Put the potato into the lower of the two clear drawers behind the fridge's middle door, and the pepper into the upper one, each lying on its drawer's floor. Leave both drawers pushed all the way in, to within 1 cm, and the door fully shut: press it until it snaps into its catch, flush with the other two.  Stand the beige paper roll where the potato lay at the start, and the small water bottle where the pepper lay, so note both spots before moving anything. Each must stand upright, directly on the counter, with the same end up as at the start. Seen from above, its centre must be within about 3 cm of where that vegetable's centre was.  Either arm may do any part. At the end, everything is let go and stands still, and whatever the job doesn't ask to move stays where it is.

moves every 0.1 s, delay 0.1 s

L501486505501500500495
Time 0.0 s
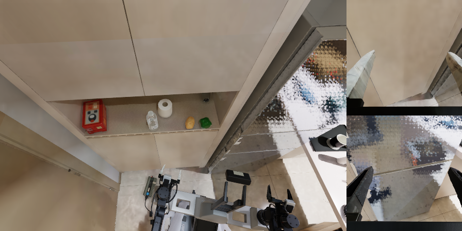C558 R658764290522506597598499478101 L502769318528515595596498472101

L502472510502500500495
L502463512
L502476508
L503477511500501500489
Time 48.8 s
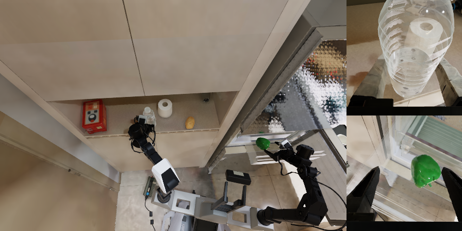C558 R651741345463555575585487551081 L469714379519527594598499480062

R525501471504505490488 L536499497501504500490
R526502470503505489492 L537499497501504500490
R526503471503505489488 L536501498500503499490
R525503471503506490492 L537501498500504499490
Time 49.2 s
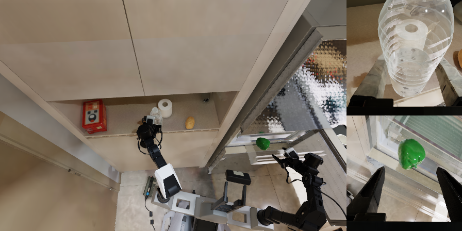C558 R661741334476555580584470546066 L482714379522527594597500477062

R526507472504505490488 L536501497500504500490
R528509474505504489491 L536501497500504500490
R530516479504503488488 L537500497500504499490
R529521484504501487492 L537501498500504499490
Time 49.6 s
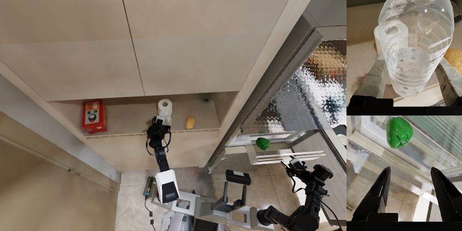C558 R671744324488552584578453541050 L495714378525527593597500474062

R527527490504499488484 L537501497500504499490
R526531494504497489487 L537501497499504499490
R525534498504496489493 L537500497500504500490
R524535499504496490500 L538500497500504500490
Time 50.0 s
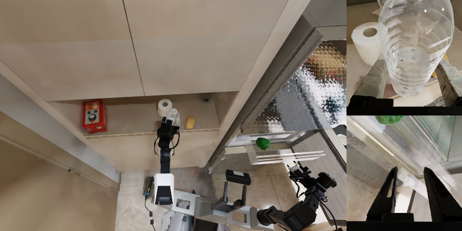C558 R682753321493547588564435540034 L508715377528528592596501471062

R522535499504495490491 L538499497500505499490
R522535500503495490491 L538498497500505499490
R521532508504495489495 L537499498500504499490
R520530515505495489500 L538499498500504499490
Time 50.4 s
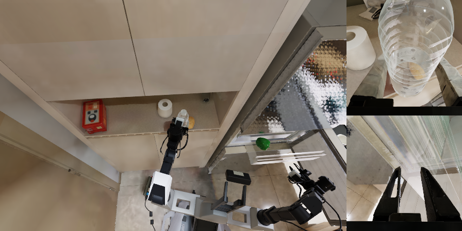C558 R691765323494542590548422540026 L521714375531527591594501467062

R513522524505495489500 L538501499500504499490
R507516531504495491500 L538500498500504499490
R501509536503495492500 L537500498500504499490
R498505538503496493500 L538499498500504499490
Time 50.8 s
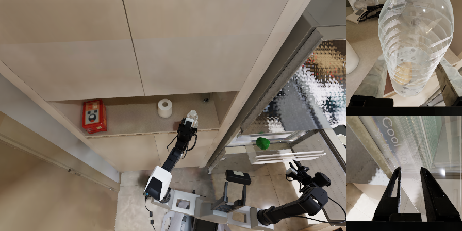C558 R695771333495537593533413537026 L534714374535527590593501464062

R496503539503496494500 L537499500500503499490
R496501540503496494500 L537500502500503500490
R496501540503497494500 L534500509
R496501540503497494500 L532500515500503499490
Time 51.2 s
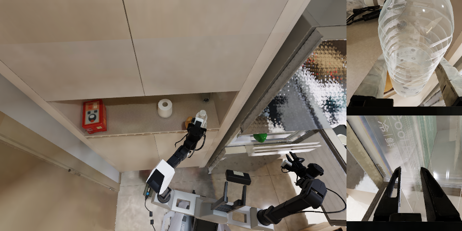C558 R694771348495534594524409534026 L547714375538527589592501461061

R496501540503497494500 L527501521
R496501540503497494500 L523502525
R497500541503497494500 L518507525
R497500541503497494500 L514511524
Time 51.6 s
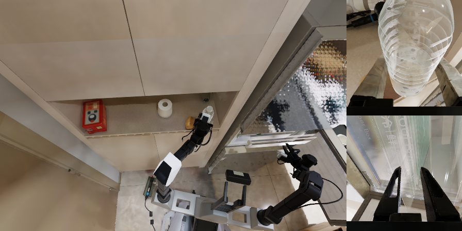C558 R694771362495531595516406532026 L556715383540526588591500459061

R497500541503497494500 L507521518
R496501540503497494500 L504528512
R496501537503497494500 L502532505
R497501532503498495500 L501530502
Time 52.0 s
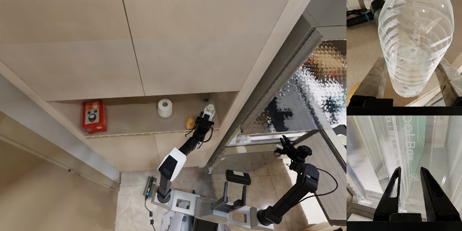C558 R693771377494528596506404528026 L558723389539526588591500459061

R497501526502499497500 L501525500
R498501516 L500515500
R498501513501499498500 L500510500
R498501513 L500508501
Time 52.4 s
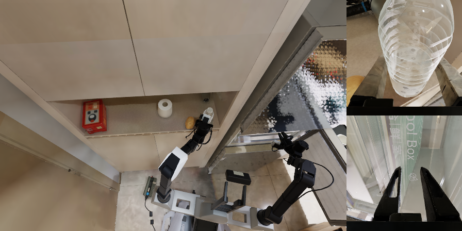C558 R693771384494526596503404526026 L558730389539526588591500459061

R498501514501499498500 L501509500
R498501512 L501509500
R498501510501499499500 L501508500
R498501510 L501507500
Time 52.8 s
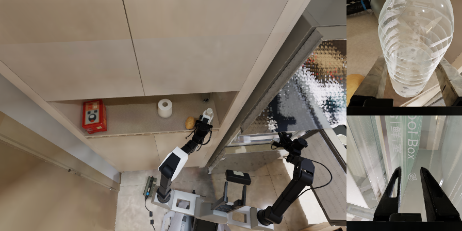C558 R693771388493525597501403525026 L558732388539526588591500459061

R498501510500500498500 L501507501
R498501510 L501507501
R498501506 L501506501
R498501504 L500504500
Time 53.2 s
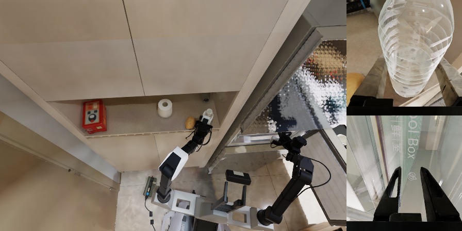C558 R693771390493525597499403525026 L558733389539526588591500459061

R498501504 L500503500
R498502504
R498501504
R498501504
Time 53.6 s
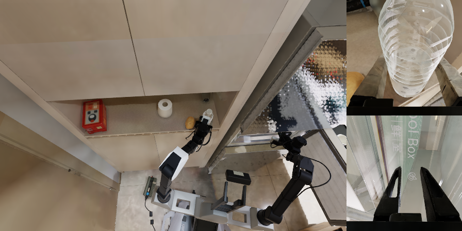C558 R693771390493525596499403525026 L558734389539526588591500459061

R498501504
R498501504
R498501504
R498501504
R498501504
R498501504
R498501504
R498501504
R498502504501500500505 L500500500500500500540
R498501504501500500505 L500500500500500500540
R498501504 L500500500500500500534
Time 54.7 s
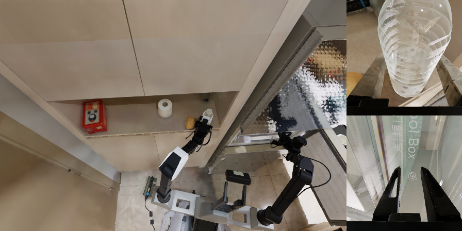C558 R693771390493526596499403526029 L558734389539526588591500459086

R498500505 L500501500500500501515
R498500505
R498500505
R498500505
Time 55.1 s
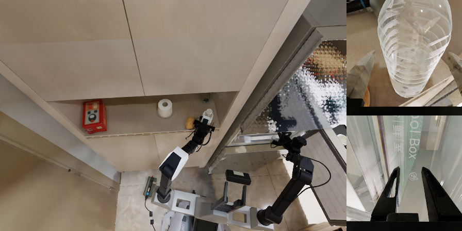C558 R693771390493526596499403526029 L558734389539526588591500459100

R498500505
R500501496 L495496488
R502503488 L489492475
R505506482 L486487467
R509508479500499500500 L486487466
R510509481 L484491468
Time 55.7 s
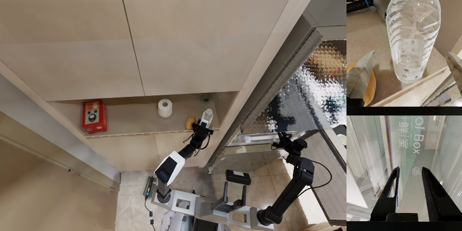C558 R694772385492524597498403524030 L553730379539526589591501460100

R511511483500498500500 L481493469
R512514487500496500500 L474494477498501500500
R515516490500496500500 L468496483498502500500
R516520494499495501500 L463502494498501500500
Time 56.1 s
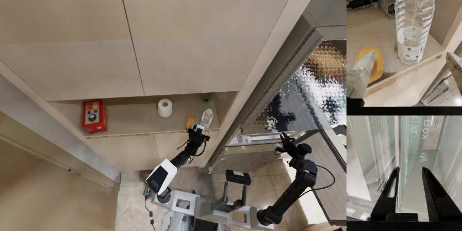C558 R698776379487523597496403522030 L544728369541528587590500457100

R516520497500494501500 L462508500
R517517499501495501500 L467515505499500501500
R514516499500496501500 L474517506
R511513499500497500500 L479516507498499501500
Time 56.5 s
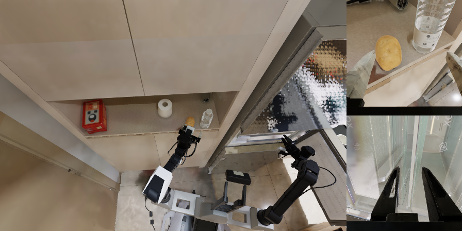C558 R703782378479522595496402522030 L533731369543529585589500455100

R507508500 L487509504
R506507500500499500500 L490507504
R504507500500498501500 L491507503
R505508499500498501500 L491509503
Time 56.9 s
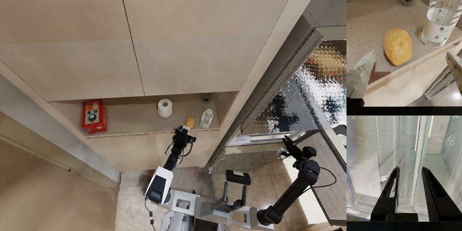C558 R706784378476521595494402520030 L528735371543530585589500455100

R505507499 L492508503499500501500
R504506500500499500500 L494508503
R503505500 L493507503
R504506500499498501500 L494507503
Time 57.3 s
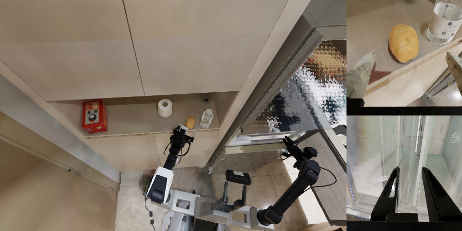C558 R707785378474520595494402519030 L526737372543530585589500455100

R504506500 L494506503
R503505500 L496505502
R500504500 L498503501
R500503500
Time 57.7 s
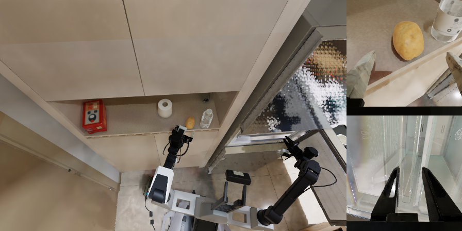C558 R708786378473521594494402520030 L524738373543531585589500455100

R500503500
R500503500
R499502500
R499501500
R500500500
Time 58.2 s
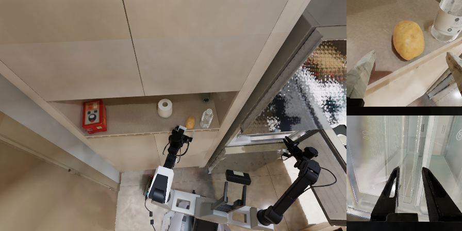C558 R708787378473521594494402520030 L524739373543531585589500455100

R496503513 L506508511494501503500
R492505526 L511515522489501506500
R489505528 L514518530488500506500
R491502523 L516517530490500505500
R495500517 L515515527494500503500
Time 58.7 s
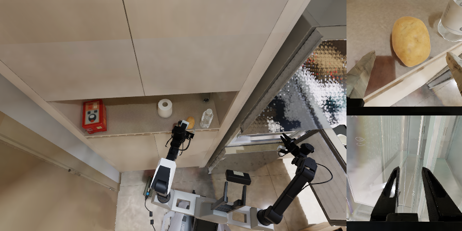C558 R705789387473521594494402520030 L528745382540546579589500455100

R496500514 L514513525497500501500
R496502513 L509508514499500500460
R495502514 L505502505500500500460
R497502509 L502498501500500500460
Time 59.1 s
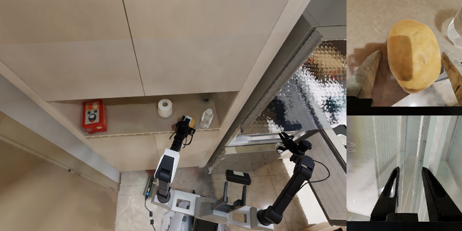C558 R705789392473521594494402520030 L531751388539550577589500455069

R498500504 L501495500501500500460
R500500501500500500470 L501495500501500500460
R500500501500500500470 L501496500501500499460
R500500501500500500477 L501496500501500499460
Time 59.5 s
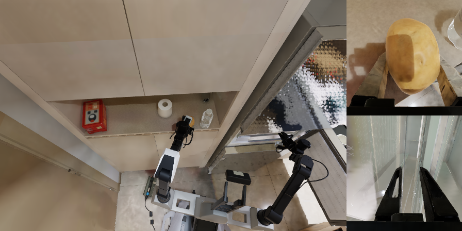C558 R704789393473521594494402520024 L532750389539550577589500455060

R500500501500501500477
R500500501500501500477
L500493500
L500487500
R500500492 L498477497
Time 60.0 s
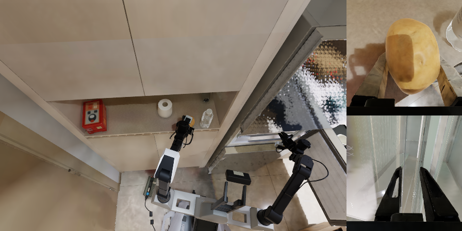C558 R704789393472521594494402520024 L532749388539550577589500455060

R501500484 L497472493
R502501472 L495466491
R503501464 L494465490
R503501460 L496477494
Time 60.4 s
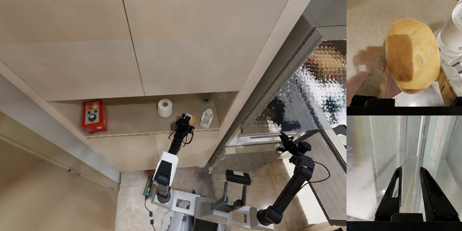C558 R705789385474520594494402519024 L530737385540550577589500454060

R503501459499500500490 L498490498
R504501459
R504501459 L498503501
R504501459498500500490 L499503501
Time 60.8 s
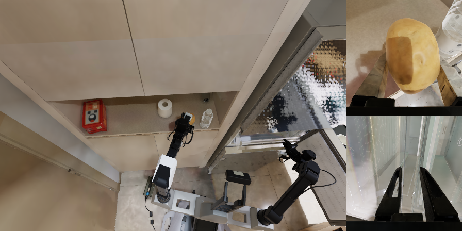C558 R706789373474521594494402520024 L530733384540548578589500454060

R504501459 L499503501
R504501459 L499503501
R504501459 L499502501
R504501459499501500490
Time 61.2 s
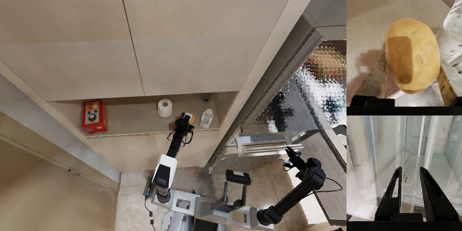C558 R707789359474522594493403521024 L530733384540548578589500455060

R504502460
R504502463
R504501468499502500490
R503500473
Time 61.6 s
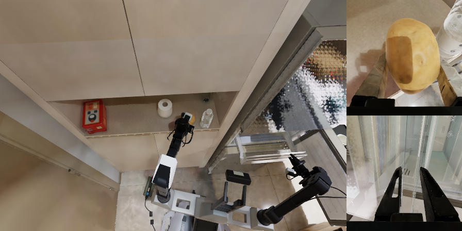C558 R708789344475523594493403522024 L530733384540548578589500455060

R502501483
R502501486
R502501486
R502501485
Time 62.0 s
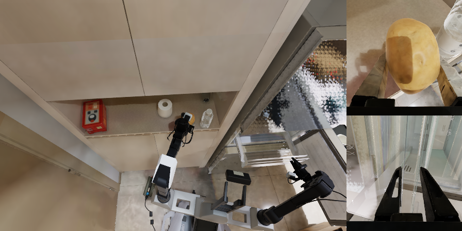C558 R709789338476523594493403522024 L530733384540548578589500455059

R502500487
R502500489
R502500489
R502501489
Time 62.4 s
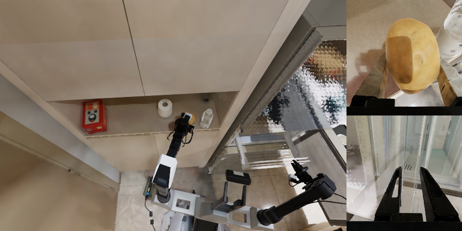C558 R709789335475523594493403522024 L530733384540548578589500455059

R502501489
R502500492
R502500495
R502500496
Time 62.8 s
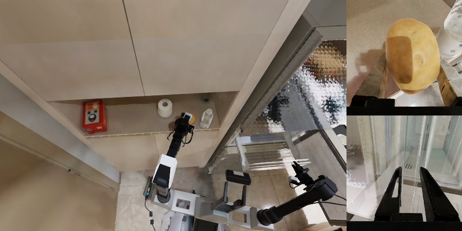C558 R709789333475523594493403522024 L530733384540548578589500455059

R501500497
R501500497
R501500497
R501500498
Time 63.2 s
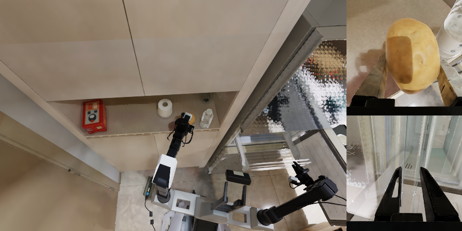C558 R709789333476523594493403522024 L530734384540548578589500455059

hold
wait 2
R501501500499501500523 L506498486500504500490
R501500500499500500523 L512497473501507499490
R499499500500499500518 L516494465501509499490
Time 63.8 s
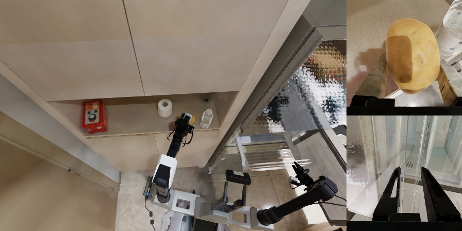C558 R710790332478525594494403525043 L531736380542550576588499452059

R497498502 L517491463502509499490
R500494491 L520493466502509498490
R502491478 L523496467502510498490
R496480479499500501509 L526498473502510499490
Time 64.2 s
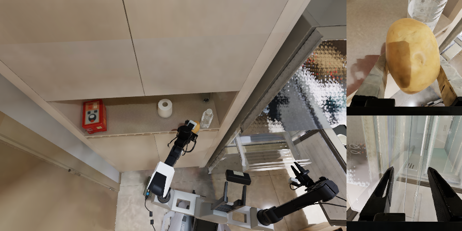C558 R710789328475525594493403524045 L539733367552548571581499441059

R486471486498500501509 L527498476502510499490
R486475494500499499505 L520498484501507499490
R484475496500499499510 L519499487501506499490
R479474496499499499510 L522499488501506498490
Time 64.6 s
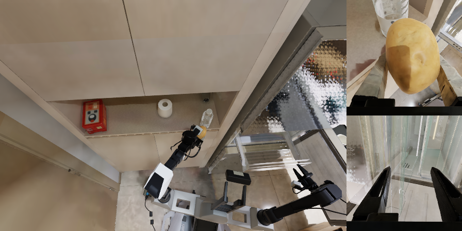C558 R705781324475526593493403525058 L547733361560546566574499433059

R478473497499498498505 L523500488501506498490
R477474497499498498509 L524501489501506499490
R474474497498498499509 L526502489501507499490
R475475498499498498505 L524502490500507499490
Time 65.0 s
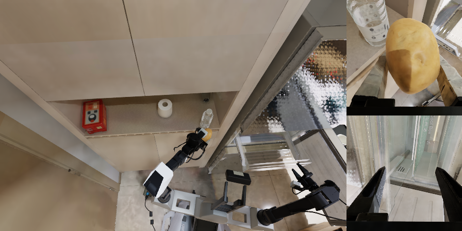C558 R697771322474528592492404527071 L556733356566544561568498427059

R474475498499497498512 L525502490500506499490
R471476497499497499511 L528502490501507499490
R476480498499498499506 L525501491501506499490
R475482498499497498500 L527501491501507499490
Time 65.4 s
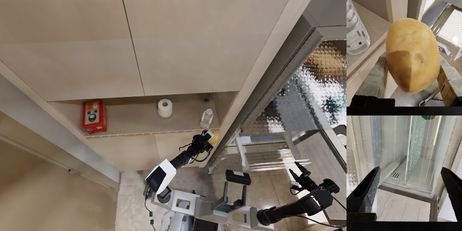C558 R688763321473530591490405528082 L564735353571544556563498422059

R472482498499497499500 L532500489502508498490
R469481497499497499510 L537501488502509498490
R469482497500496498510 L537504488501509499490
R469485497499496499505 L537503489501509498490
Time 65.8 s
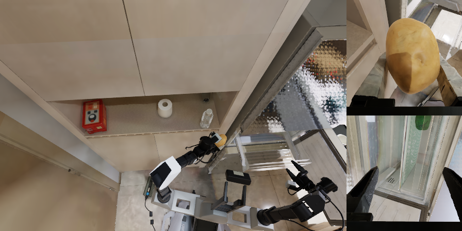C558 R677755320470532590487405529092 L577737348577542547553498415059

R469487497499496499500 L538503489502509498490
R468487496499496499500 L538504489502509498490
R468487496500496498500 L538505489501509498490
R468487496500496498500 L537505490501508498490
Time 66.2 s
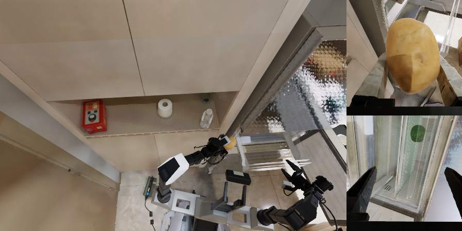C558 R666751319467534588486406531092 L591739344583540539543498410059

R467487496500496498500 L538505490501508498490
R468487496500495498509 L538505490501508498490
R467487496500495498509 L538506491502508498490
R468487496500496499505 L538506491502508498490
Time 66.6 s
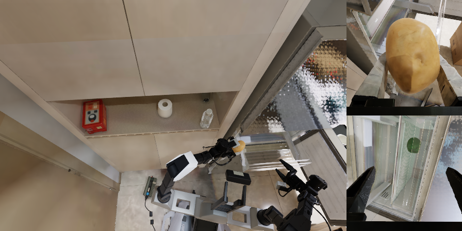C558 R655747318464536586485407533100 L605742341587538531534499406059

R467485496501495498500 L537506490501508499490
R470487496501495498500 L535505491501508499490
R473489496501495498500 L530503492501507498490
R478490496501495498500 L524502494501505498490
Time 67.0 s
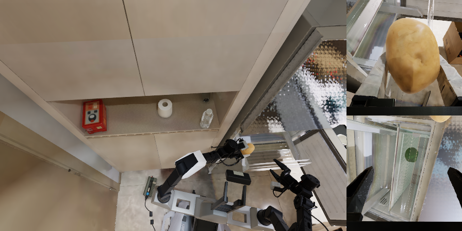C558 R645743317462537585483407533100 L617745339590536523525499403059

R486493497501496499500 L514500496501503499490
R489494498 L512499496501503499490
R489495498500498500500 L512499496501503499490
R488494497500497500500 L513498496501503499490
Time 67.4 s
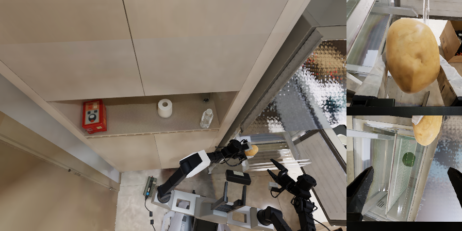C558 R640741317460537584481407532100 L623747337591537518520499402059

R490495498 L511498496
R491496498 L510499497501502499490
R491497498500497499500 L509500496
R492497498 L509499497500502499490
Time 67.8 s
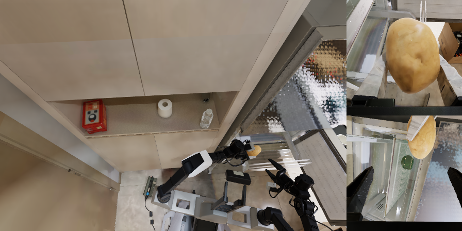C558 R637739316459538583480407532100 L626747337592535517518500402059

R493496498 L509498496
R495498498 L506498497
R497499498 L503497497
R498500498 L502497498
